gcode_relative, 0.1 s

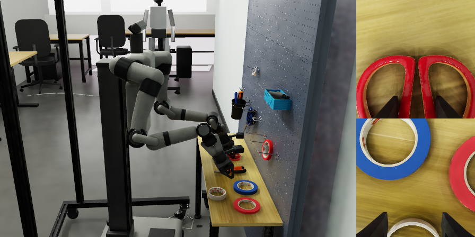R 476 -232 110, 48 14 -87, 27 -96 -1, 41. L 521 166 14, 49 -7 -87, -13 -99 1, 28. Base. Camera 357 -1696 907, -7 94 -34, 100 8 0

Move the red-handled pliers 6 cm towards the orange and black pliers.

T1 G91 G1 X0.0 Y0.0 Z0.0 A0.0 B0.0 C0.0 S42.3
T2 G91 G1 X0.8 Y0.4 Z0.3 A0.0 B0.0 C0.0 S0.0
